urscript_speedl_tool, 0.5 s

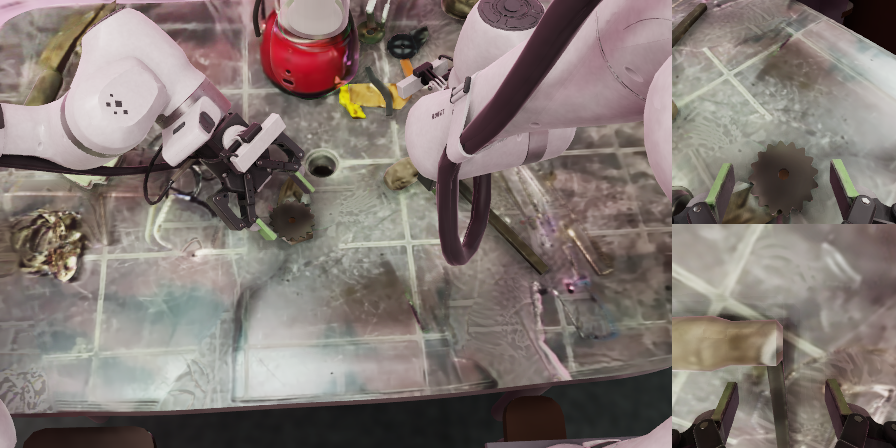R 209 835 478, 3 100 -1, 79 -2 62, 78. L -35 813 396, 65 61 -44, -57 1 -82, 85. Camera 854, 3 90 42, 100 -4 0

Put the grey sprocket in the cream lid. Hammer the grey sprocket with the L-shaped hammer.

speedl(in_tool([0.000, 0.000, 0.012, 0.00, -0.01, 0.00]), a=5) # right
rq_move(36) # right
speedl(in_tool([0.000, 0.001, 0.012, 0.00, 0.00, 0.01]), a=5) # left
rq_move(15) # left
